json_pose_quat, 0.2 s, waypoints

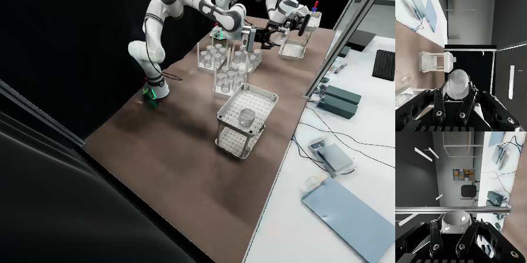R 697 -118 401, 99 13 0, -1 0 -100, 68. L 691 -56 401, 2 -100 0, 0 0 100, 60. Camera 854 -1148 861, -37 44 -82, 83 56 -7
{"right": {"position": [0.697, -0.118, 0.401], "rotation": [0.530, -0.531, 0.469, -0.466], "gripper": 0.068}, "left": {"position": [0.691, -0.056, 0.401], "rotation": [0.707, 0.707, 0.007, 0.006], "gripper": 0.060}}

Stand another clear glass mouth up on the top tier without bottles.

{"right": {"position": [0.697, -0.118, 0.400], "gripper": 0.028}, "left": {"rotation": [0.706, 0.708, 0.007, 0.005], "gripper": 0.079}}
